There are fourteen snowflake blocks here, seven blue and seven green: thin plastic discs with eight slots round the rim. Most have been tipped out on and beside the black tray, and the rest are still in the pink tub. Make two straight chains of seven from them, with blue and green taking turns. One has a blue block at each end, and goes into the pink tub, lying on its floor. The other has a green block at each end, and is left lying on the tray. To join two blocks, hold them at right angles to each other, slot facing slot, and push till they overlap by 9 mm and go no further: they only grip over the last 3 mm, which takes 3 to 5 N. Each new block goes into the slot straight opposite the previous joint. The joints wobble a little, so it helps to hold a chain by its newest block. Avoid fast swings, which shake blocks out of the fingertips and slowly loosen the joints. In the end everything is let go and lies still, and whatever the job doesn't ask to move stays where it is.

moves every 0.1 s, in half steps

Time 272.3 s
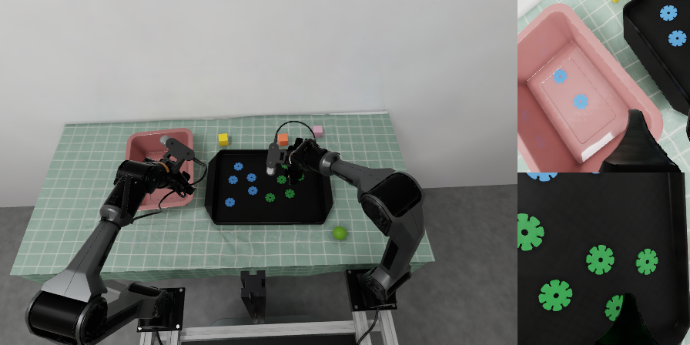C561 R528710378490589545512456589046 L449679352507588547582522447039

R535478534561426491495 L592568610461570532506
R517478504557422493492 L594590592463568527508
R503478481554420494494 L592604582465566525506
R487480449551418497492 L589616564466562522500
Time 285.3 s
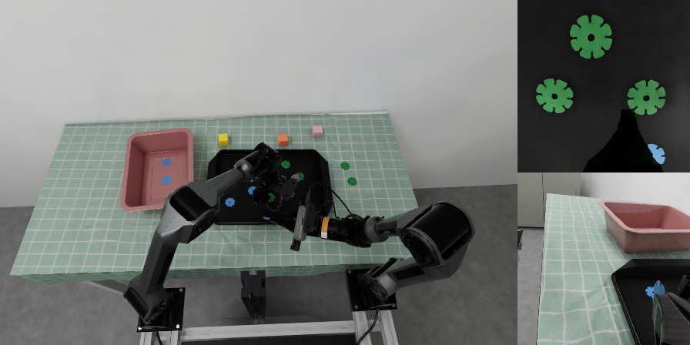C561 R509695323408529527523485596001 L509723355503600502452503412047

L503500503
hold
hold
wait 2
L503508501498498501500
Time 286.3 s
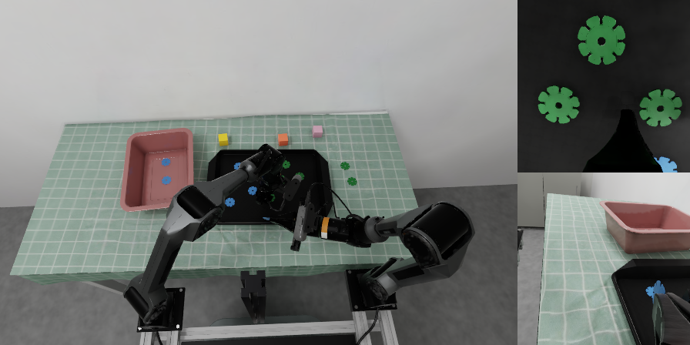C561 R509695323408529527523485596001 L510727356501600501454502411047

L500516494494498502500
L498518494
L498524494
L498528494
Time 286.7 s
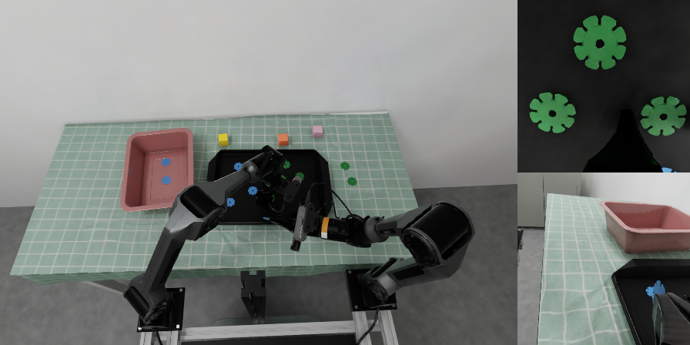C561 R509695323408529527523485596001 L510730356500600500455500411047

L498528494
L498522494
L496526495
L495524493
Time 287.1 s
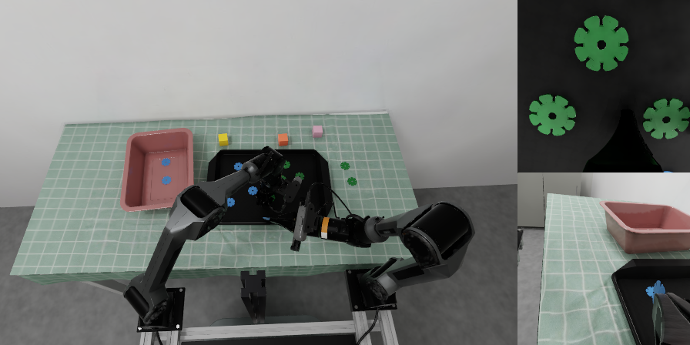C561 R509695323408529527523485596001 L511730356501600500455501411047

L495524493
L495524493496500501478
L495524493496500501478
L495524493496500501489
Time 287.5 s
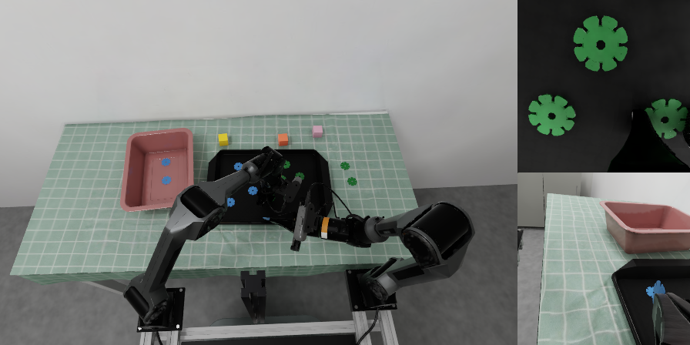C561 R509695323408529527523485596001 L510730356501600500455501411032

L496524495498500501494
L495524493498500501494
L495524493496500501494
L498522494496500501504
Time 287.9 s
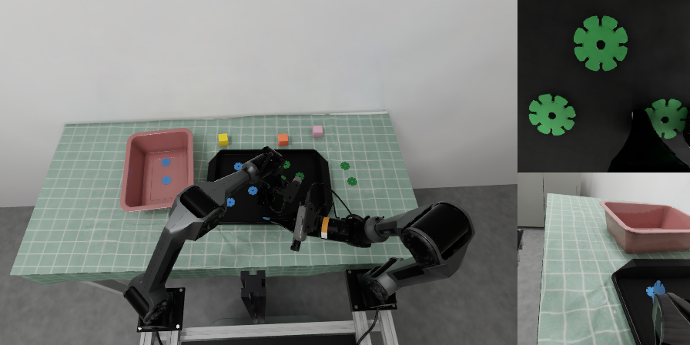C561 R509695323408529527523485596001 L510730356501600501455501411032

L496522495
L495522493
L496524495
L496524495
L496522495
L496524495
L496524495
L495502493
L496482495
L490466491497498497500
L487452488499498492500
L474436482502494484500
L467428481505494479500
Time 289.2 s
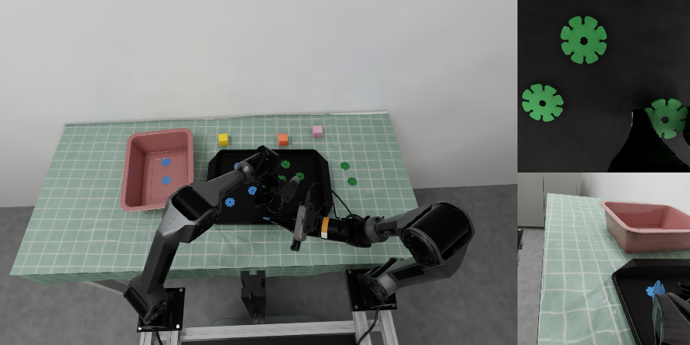C561 R509695323408529527523485596001 L508725353504600500456502410032

L460430481508492476500
L459432482509492473500
R501502513500504500500 L457436478509492473500
R502504527500508500500 L456438476509494473500
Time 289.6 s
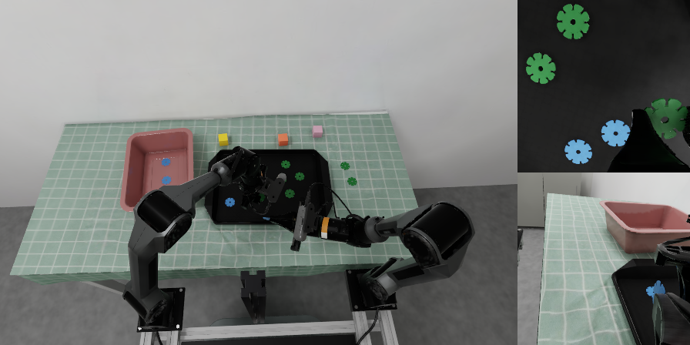C561 R509695323408530527523485596001 L501715349517598505461511409032

R503506546500514500500 L459438473509494473500
R504508565500520500500 L460436470509494473500
R505506567501522502500 L474442472506494478500
R504506561503520501500 L489448472505494481500
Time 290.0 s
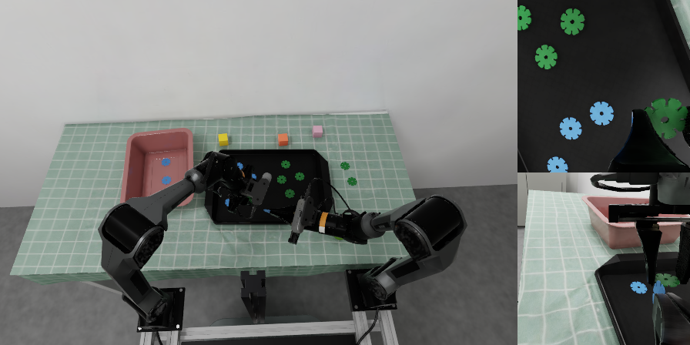C561 R510697330411530534531486594001 L495706344529595509465519408032

R503502542503514501500 L505462479500496489500
R500498528503508501500 L515474483496500495500
R499496520 L513482489
R500498515 L510484492
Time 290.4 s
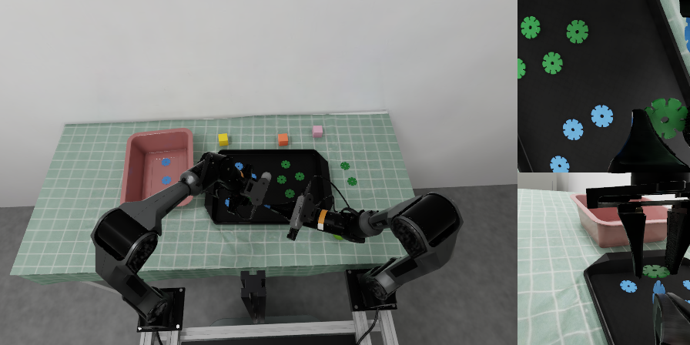C561 R510697333412530537534485593001 L496703343532594510467521408032

R501498514 L504490494
R501500513 L502492495
R500498511 L502492495
R500498506 L502492495
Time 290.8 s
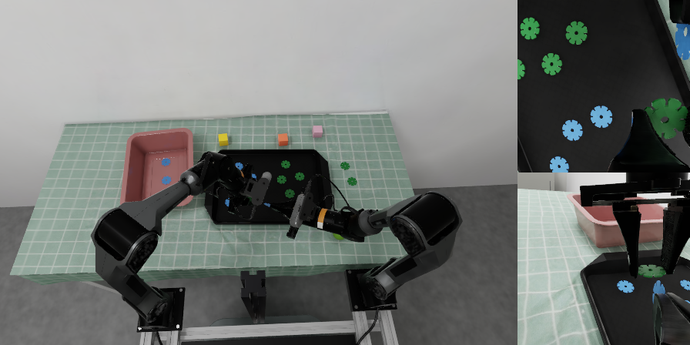C561 R510697334412530538535485593001 L496702343532594509467520408032

L503494497
L503494497
L504496499
hold
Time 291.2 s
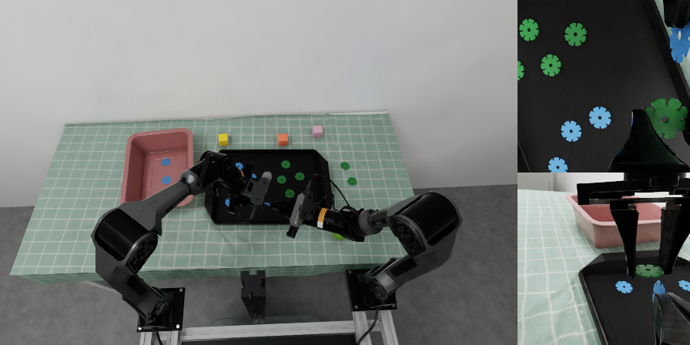C561 R510697335413530538535485592001 L497702342532594508467519408032

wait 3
L502502495499498496500
L507502491498498494500
L511504489497498493500
L510506487497498493500
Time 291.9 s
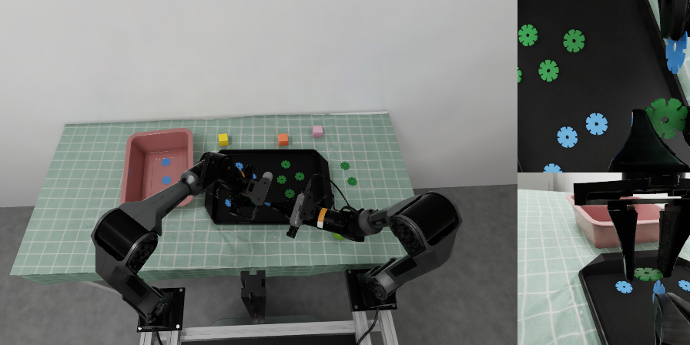C561 R510697335413530538535485592001 L498702341534594506469518407032

L511502489499500496500
L512500493
L509498496500502500500
L508498499
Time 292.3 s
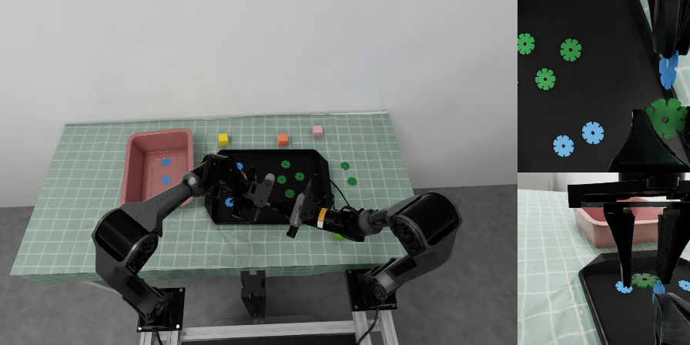C561 R510697335413530538535485592001 L500702339536593505469517407032

L506498500498502501500
L506500500
hold
L499504498
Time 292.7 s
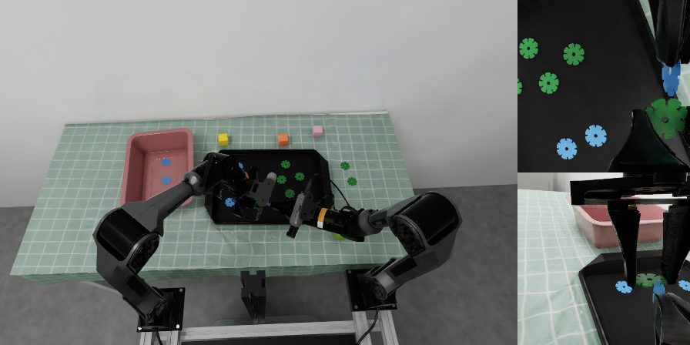C561 R510697335413530538535485592001 L501701339536593505468517407032

L499504498
L498504501
L498504501
hold
hold
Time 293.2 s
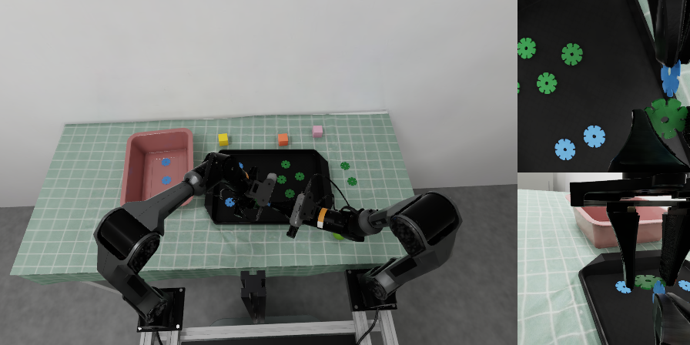C561 R510697335413530538535485592001 L501701339536593504468516407032

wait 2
L500502500
L502502499
L504502499
L506500498499500503500
L507500497
L506498498
L504498499
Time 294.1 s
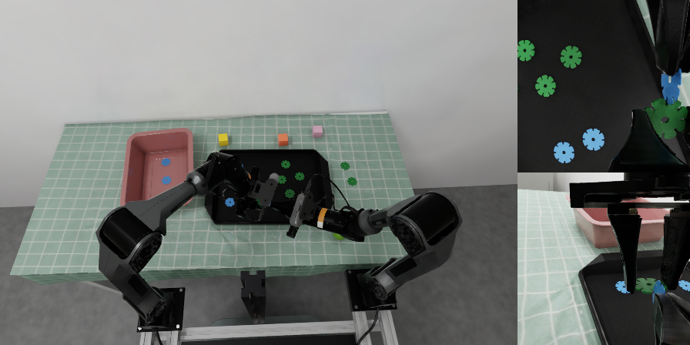C561 R510697335413530538535485592001 L502701339535594504468515406032

L504498499
hold
hold
hold
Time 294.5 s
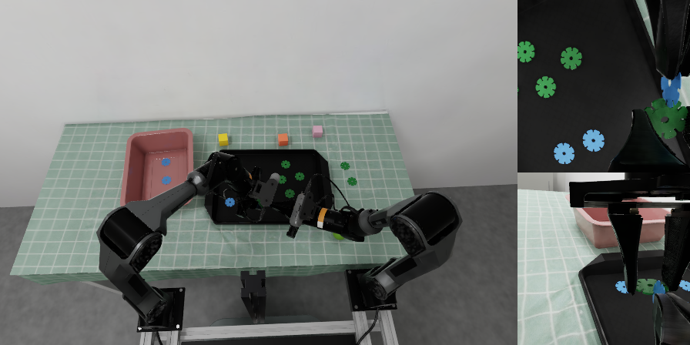C561 R510697335413530538535485592001 L503701339535594504468515406032

hold
L503500497
L509498494
L511496496
L513494495
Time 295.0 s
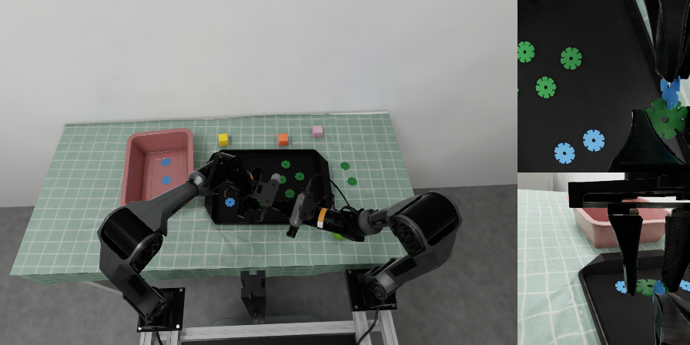C561 R510697335413530538536485592001 L503701338534594504468515407032

L515494494
L516494492
L514494492
L514494492
